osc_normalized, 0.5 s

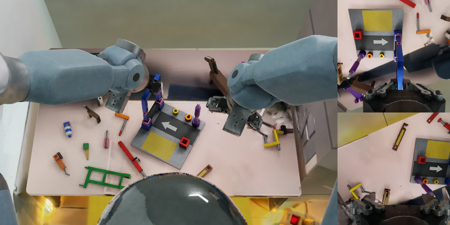R 458 -207 185, 21 0 -98, 49 86 10, 99. L 581 -14 189, 35 -24 -91, 57 82 0, 12. Camera 5 8 1215, 43 -5 -90, -11 -99 0

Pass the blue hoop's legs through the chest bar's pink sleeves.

[0.000, 0.000, 0.000, 0.000, 0.000, 0.000, -0.91, 0.002, 0.001, -0.024, 0.001, -0.001, -0.002, 1.00]
